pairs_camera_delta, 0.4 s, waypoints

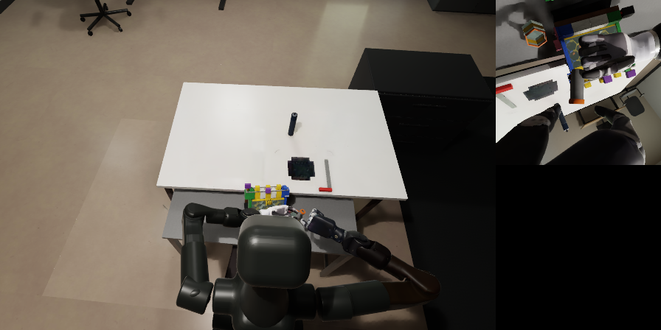R 240 213 1109, -34 -25 91, -91 -18 -38, 40, tips -10 81 174, -11 137 187, -17 88 124, -37 96 123, -56 103 119. L 214 222 1165, 85 22 -48, 53 -29 80, 21, tips -10 97 165, -12 147 168, 6 108 114, 22 106 114, 43 109 112. Camera 1281, 1 -53 -85

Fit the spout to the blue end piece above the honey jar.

R: position x=-11 y=-9 z=+35 rotation rx=+0.3 ry=+0.0 rz=-0.8 ring ring_x=+0 ring_y=+0 ring_z=+0 | L: position x=+0 y=-1 z=+0 rotation rx=+0.3 ry=+0.1 rz=-0.1 grip=-21 thumb thumb_x=+0 thumb_y=+0 thumb_z=+0 index index_x=+0 index_y=+0 index_z=+0
